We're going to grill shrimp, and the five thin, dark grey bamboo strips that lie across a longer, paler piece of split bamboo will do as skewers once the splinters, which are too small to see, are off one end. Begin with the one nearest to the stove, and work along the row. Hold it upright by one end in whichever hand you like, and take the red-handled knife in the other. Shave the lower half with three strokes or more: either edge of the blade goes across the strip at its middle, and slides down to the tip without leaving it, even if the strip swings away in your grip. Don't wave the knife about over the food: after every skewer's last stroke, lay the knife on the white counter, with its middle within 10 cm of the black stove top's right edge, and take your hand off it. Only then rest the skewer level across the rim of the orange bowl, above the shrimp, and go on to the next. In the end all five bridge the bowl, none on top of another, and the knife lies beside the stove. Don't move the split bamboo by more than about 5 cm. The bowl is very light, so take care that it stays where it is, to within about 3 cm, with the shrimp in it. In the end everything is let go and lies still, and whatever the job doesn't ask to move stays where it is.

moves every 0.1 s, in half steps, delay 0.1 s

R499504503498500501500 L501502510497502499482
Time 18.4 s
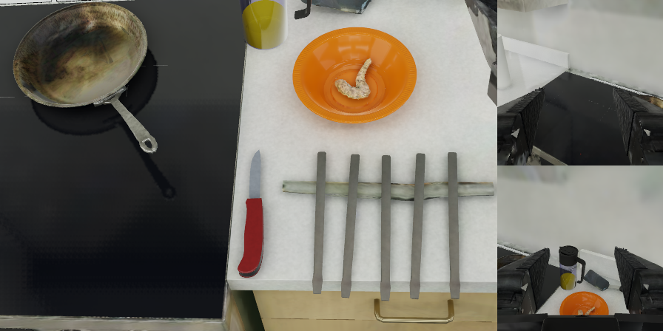C556 R537599357462504593593497538066 L400599299460505591591494541066

R495506504496500499500 L503502520495504498482
R489516510490498501500 L511506549489510491489
R484522516484498503500 L514506571483514489500
R480530522478498503500 L527512601478520486500
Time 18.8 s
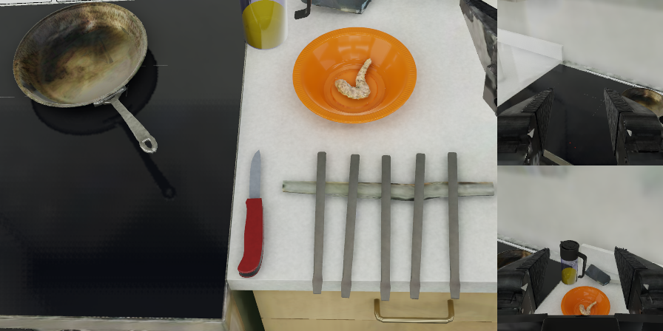C556 R536602357462508592592498538066 L401601304464512592593492537048

R473530526476496504500 L534520617473524484500
R469534528473496503500 L544528627473524484500
R469536528473498503500 L548534627471524485500
R469538526472498504500 L555542623472522486500
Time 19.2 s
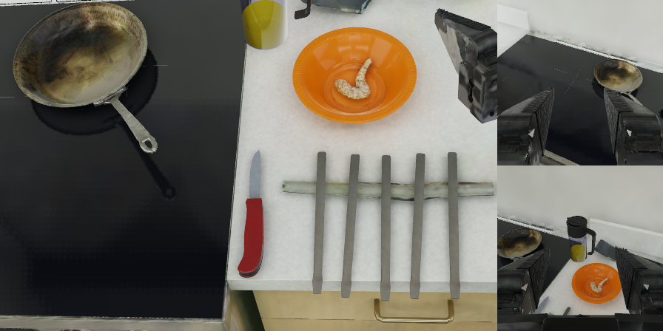C556 R532611361461523589592506539066 L408608323479531593596488526048

R466540524472498504500 L560548619473522488500
R468542524472500504500 L568554610476518491500
R469542521473500503500 L572556604477518493500
R469544519473500503500 L578562596475516496500
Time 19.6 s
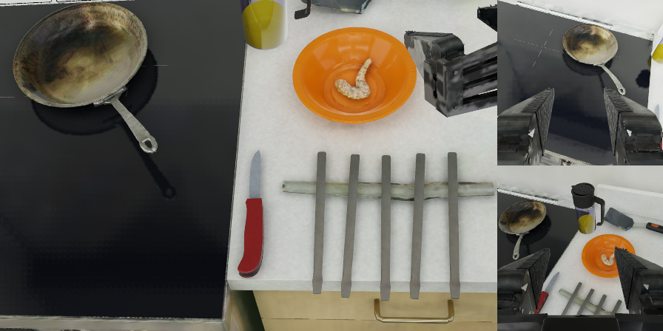C556 R526622364460542581592514538066 L421622344496552585598483515048

R468546517473500503500 L580564589476516498500
R469546515473502501500 L583568581478518503500
R469546515473502501500 L583568575480516503500
R470548512473502501500 L586574565482514502500
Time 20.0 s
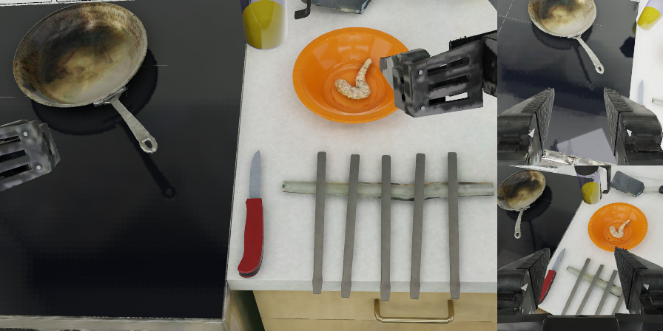C556 R522633366461557572592520533066 L436639357504567574598483509048

R470550511475502500500 L589576560482514502500
R471548508474504498500 L590576551482514504500
R471548508474504498500 L590576545482514504500
R474550505476504498500 L591580536485512505500
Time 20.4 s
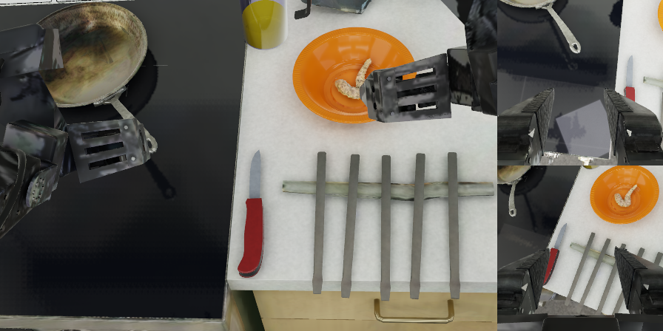C556 R518643366463569562593524528066 L449656363508576564599486504048

R475550502478504497500 L591580532485512505500
R475550500478504497500 L593582523485512505500
R474550498477504495500 L589580520487512505500
R478550497479502495500 L587580512487510506500
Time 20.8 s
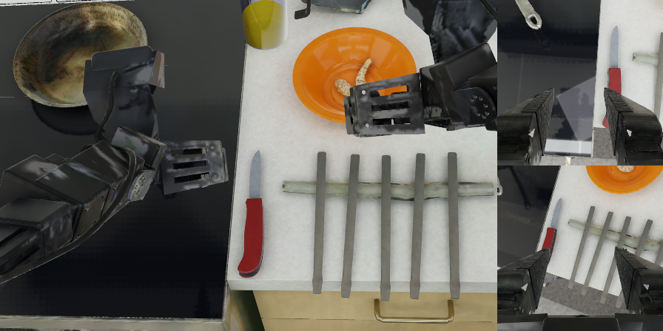C556 R515654364467580550594526520066 L464676366509585552599489499048

R479548495481502494500 L585578507488510508500
R482538498484504497500 L573562504492508507500
R482530498487504498500 L565546503494508506500
R486516503491502499500 L544518510499506503500
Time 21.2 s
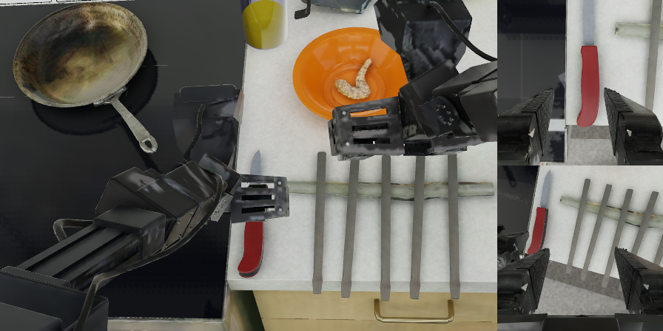C556 R513666362473588538596524514066 L478697363507591540600495495048

R487504505 L532500514
R490494508 L517482519
R491488510 L511470519506500498500
R491486510 L510462522508500499500
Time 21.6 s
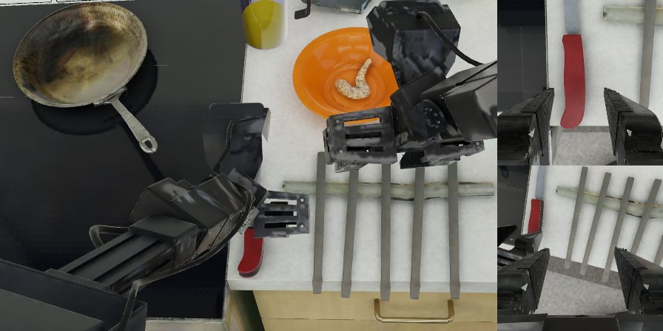C556 R512668361474590535596523513066 L481702362506592538600496493048

R491484510 L510462522508500497500
R491484511 L512464521508502497500
R491484511 L511464519508502497500
R493484509 L510466516506502500500
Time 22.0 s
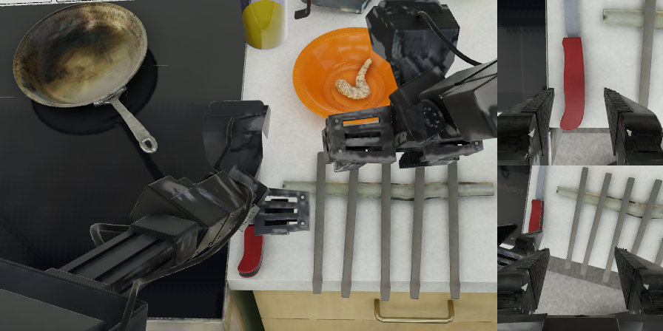C556 R512668362474590536596523513066 L481702362506592539600496494048

R496488506 L507470514506500498500
R498488505 L506472513
R499492503 L501480510
R499494503 L500488506
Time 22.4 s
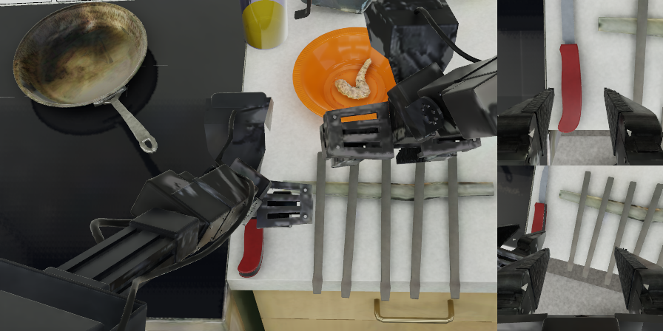C556 R511667362473589537596524513066 L482699364507591540600495493048

L499496503
hold
hold
hold
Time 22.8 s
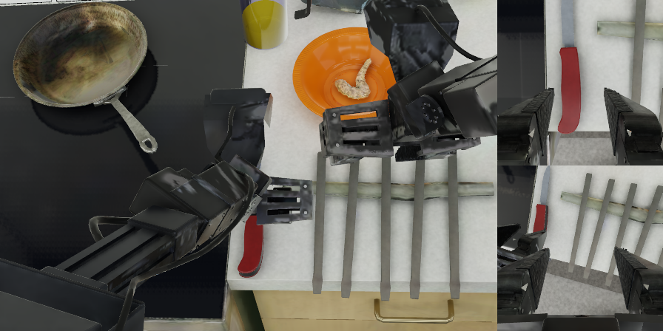C556 R511666362473589537596524513066 L482698364507591541600495493048

L496508508500500500494
L492514513500498500494
L489532523
L481556524497494503500
L477568519495494504500
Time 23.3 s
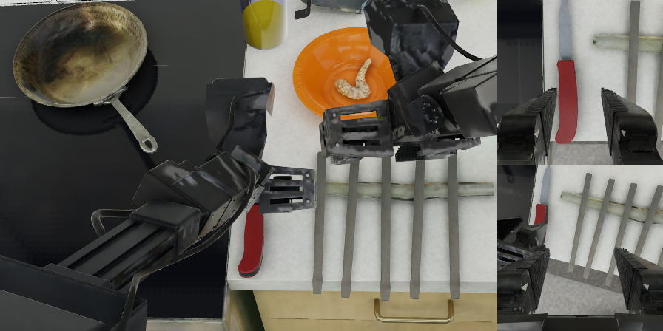C556 R511666362473589537596524513066 L483697368508590543600494493042

L479566514494494502500
L483556506496496501500
L487552500
L489548498
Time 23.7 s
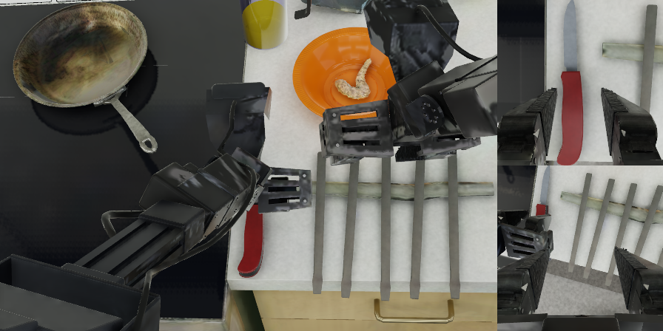C556 R511666362473589537596524513066 L482704372506590543600495495042

L489546500
L489540498
L489536498
L487532494
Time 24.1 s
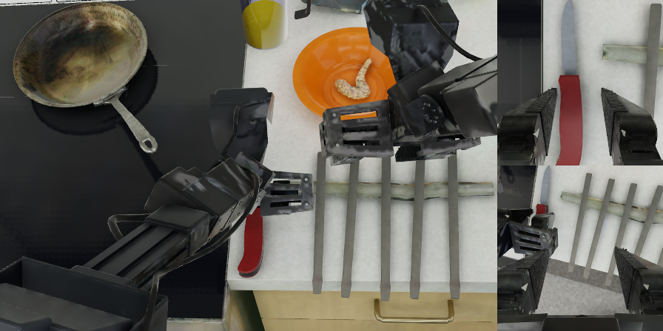C556 R511666362473589537596524513066 L482707373507590543600495495042

L489528493
L487526494
L487528494
L487526492
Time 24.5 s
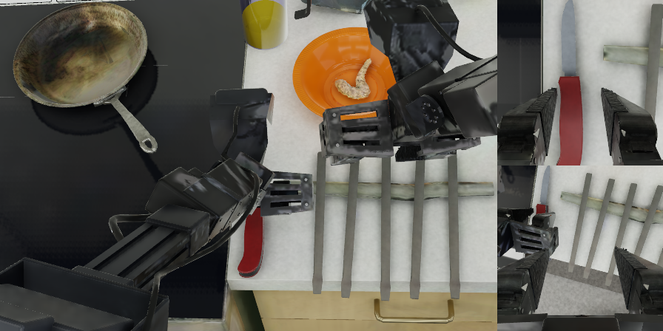C556 R511666362473589537596524513066 L482707373506590543600495495042

L487528492
L492518494
L496514495
L497506499
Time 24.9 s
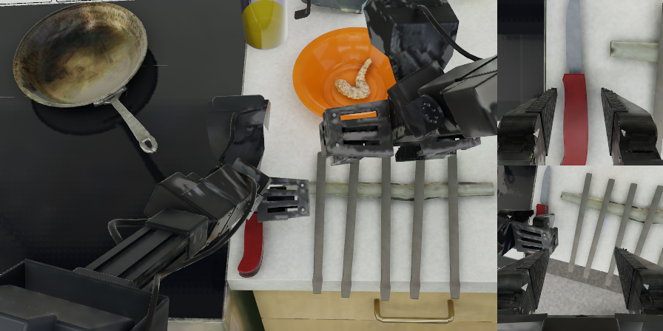C556 R511666362473589537596524513066 L481710372506591542600496496042

hold
hold
hold
hold
R500500500500500500460 L498502501500500500460
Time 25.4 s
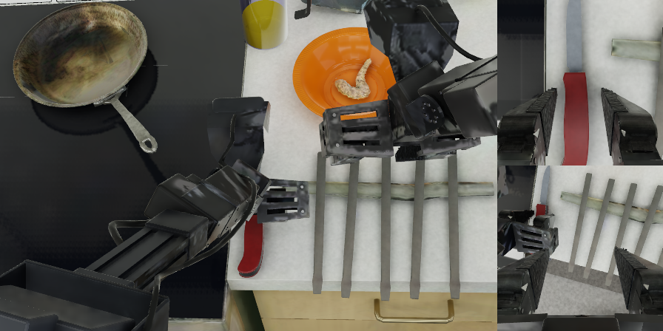C556 R511666362473589537596524513066 L480711372506591542600496496042

R500502500498500501460 L494504500500500500460
R500500500500500500470 L493504498500500500473
R500500500500502500489 L495504498500500500478
L499504496498500501478
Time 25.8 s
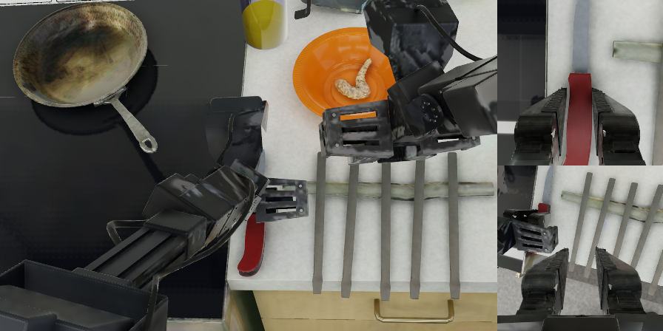C556 R511666362473589537596524513026 L480711372506591542600495496023

L498504494498500501478
L494486494498504501490
L487470492500508500490
R492510496495500498500 L470426481503520497490
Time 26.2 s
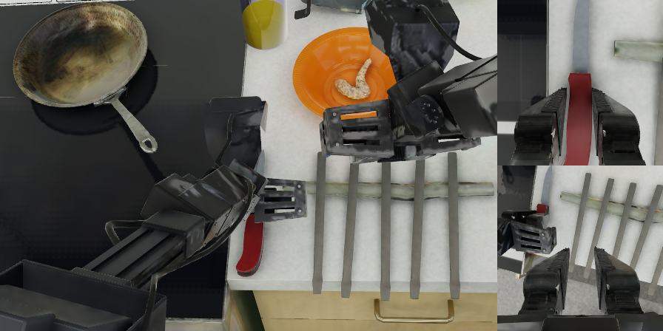C556 R511666362473589537596524513025 L479711372506591541600496495023

R485520493490502497500 L456388477507530495490
R466554476478504491500 L444360473512544492490
R451580464468506488500 L440362462513552489490
R441606446461508480500 L441380451512554485490
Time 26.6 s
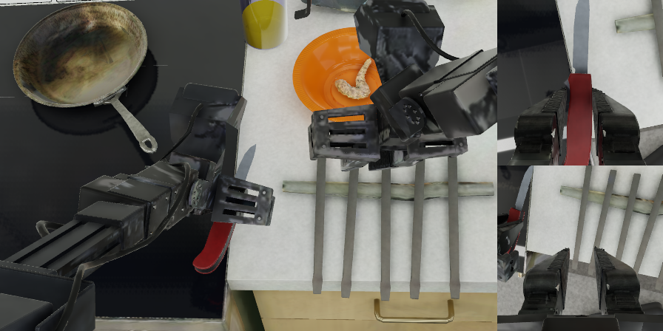C556 R506673360477593529597522506025 L470693365520590540593496462023

R440620438457512475500 L444390448511552483490
R449626433462512471500 L449400444511552482490
R459622432466512469500 L452408442509554482490
R475604445476508474500 L457416443509554482490
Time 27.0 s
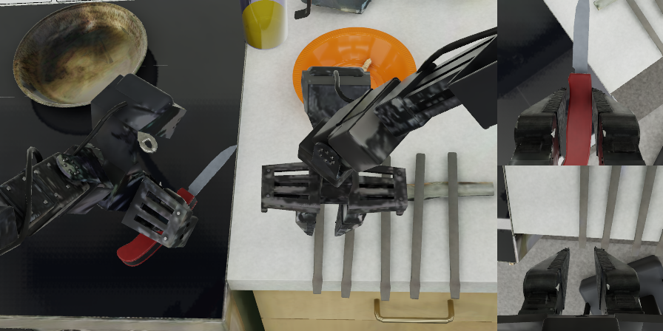C556 R497690352491599510599509495025 L459679357537586535575495434023

R486586458485504480500 L458424440507556485490
R497556478492502490500 L471442453507544489490
R502536487496500495500 L481454464504530492490
R502518495 L497474478500516494490
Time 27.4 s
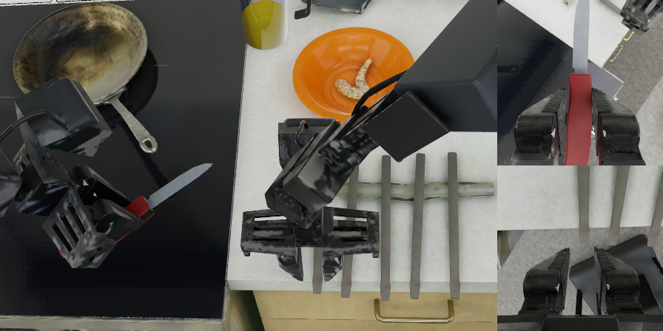C556 R494704346501600502600499492025 L450667349552581525550495413023

R504510494 L506486485499508496490
R502506495 L506490494
R504504494 L505490496
R504504494 L505490496
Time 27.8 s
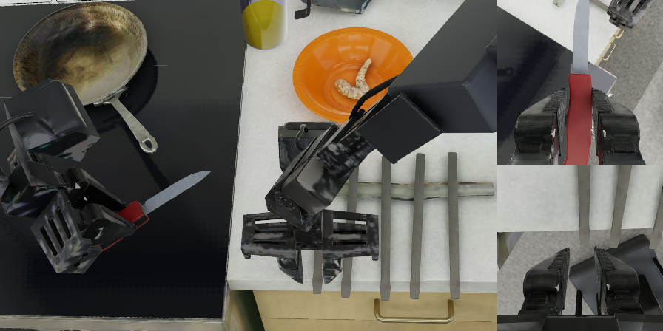C556 R494704346501600502600499492025 L450667347554581523547494412023

R504504494 L505490496
R504504494 L504492499
R502504495 L503496497
R503502497 L503500497
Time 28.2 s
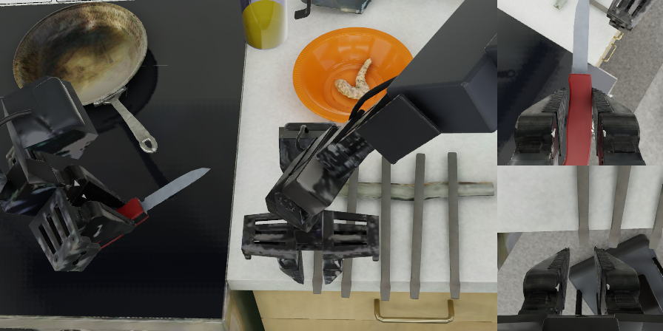C556 R494705346501600502600499491025 L450665348554581523546494412023

R503502497
hold
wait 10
R499506498
R497510499
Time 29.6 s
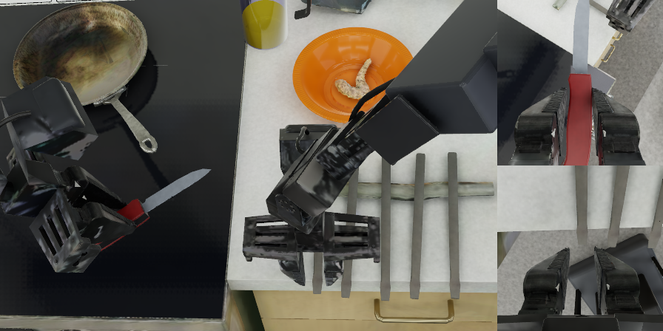C556 R495705345502600501600498492025 L450665347554581523546494412023

R499510498
R498512501
R496514501
R496512501
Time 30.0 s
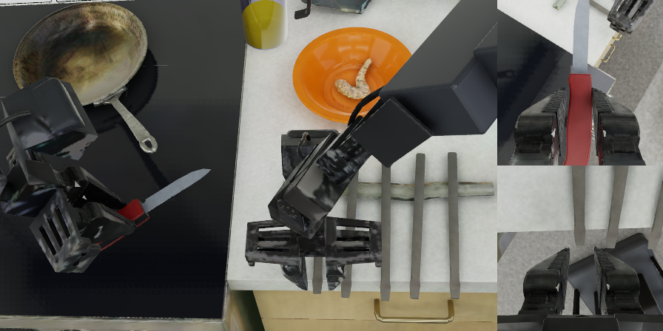C556 R495707345502600501600498492025 L450665347555581523546494412023

R494512502
R492512503
R491512505
R491512505
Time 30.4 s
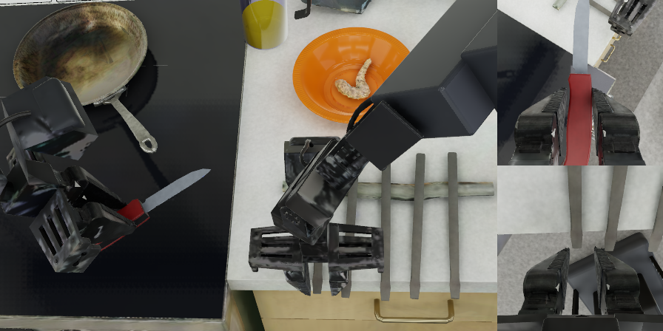C556 R496710344503600500600497492025 L450665347555581523546494412023

R490512508
R488508508
R488510508
R489512510
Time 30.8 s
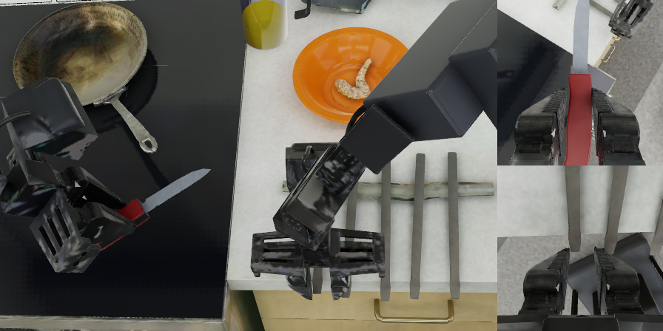C556 R496712344503600500600497492024 L450665347555581523546494412023

R489510510
R489502512
R489498517
R490498520
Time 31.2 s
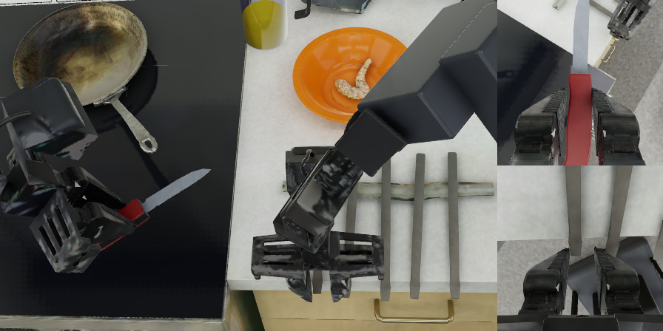C556 R496714344503600500600497492024 L450665347555581523546494412023

R493498522
R493496523
R495496523
R495496523
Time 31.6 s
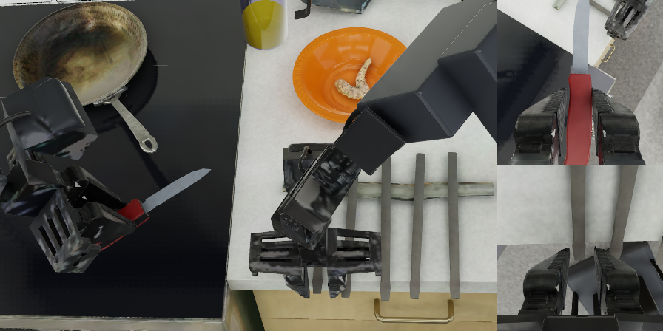C556 R495714345503600501600497493024 L450665347555581523546494412023

R496498520
R495498521
R495496521
R494496519
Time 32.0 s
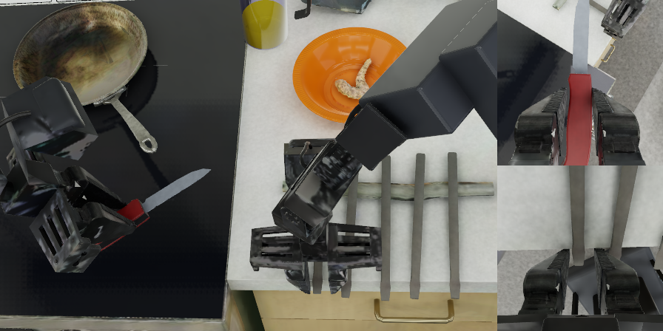C556 R496714346503600500600497492024 L450665347555581523546494412023

R493496517
R493496517
R494496519
R493496517
R500500500500500500500
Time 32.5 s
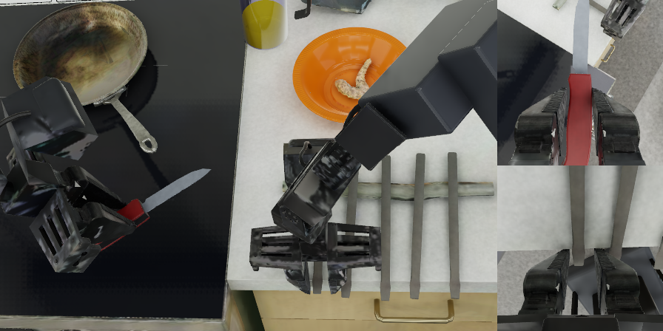C556 R495714346503600500600497492024 L450665347555581523546494412023

hold
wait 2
R498500501500500500475
R494498502500500500475
R494498502500500500488
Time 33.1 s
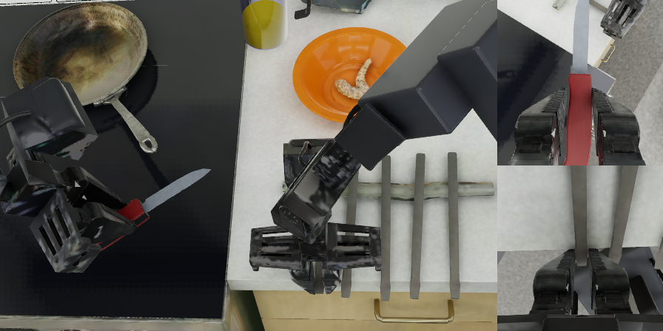C556 R495714346503600500600497492012 L450665347555581523546494412023

R494500502500500500489
R494500502501500502489
R492498503501500502489
R492482503497502503490
